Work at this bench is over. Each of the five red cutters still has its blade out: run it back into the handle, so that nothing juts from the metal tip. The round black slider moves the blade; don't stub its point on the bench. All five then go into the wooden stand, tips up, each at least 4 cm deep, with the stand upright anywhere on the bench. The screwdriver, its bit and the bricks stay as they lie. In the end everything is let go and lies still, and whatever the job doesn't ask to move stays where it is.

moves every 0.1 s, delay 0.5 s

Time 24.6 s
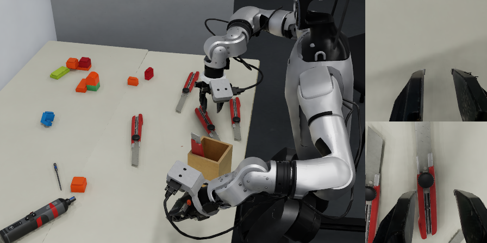C536 R513689514500600500403500474032e536637549 L486692423435569530542500591023e560650409

R492496504500503503500e500493500
R494496503500503502500
R494497503500504501500
R494497501500503502500
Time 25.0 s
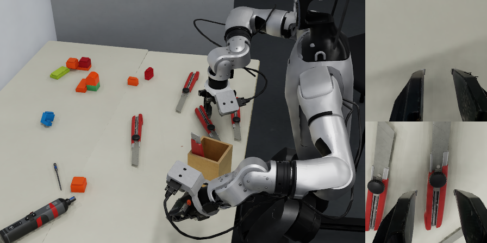C536 R515691514501599515404505471032e533635544 L486692423435569530542500591023e560650409

R496497500
R498498499
R499499499
hold
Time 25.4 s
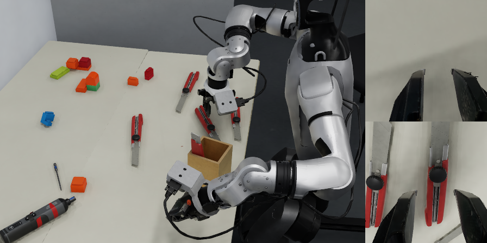C536 R514691516499599516404504473032e533634543 L486692423435569530542500591023e560650409

hold
R499511502500499500484
R498522505500499500484
R498528506500499499485
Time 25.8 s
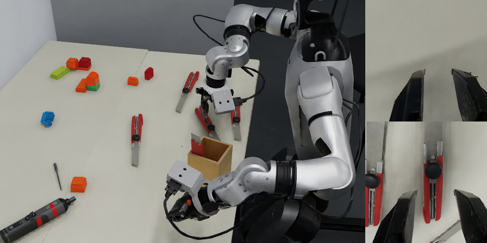C536 R513690516498599516403502474032e533634543 L486692423435569530542500591023e560650409

R497527505501499500492
R498521503
R501516503
R504510503501499499500
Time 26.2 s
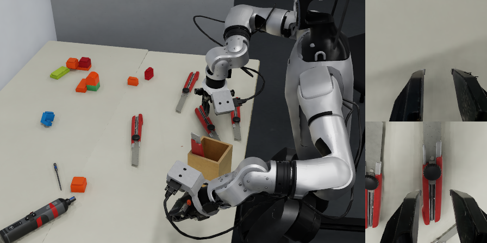C536 R513693516499599515403503474018e533635543 L486692423435569530542500591023e560650409

R505509503501499497500
R502509515
R498509528
R496509536
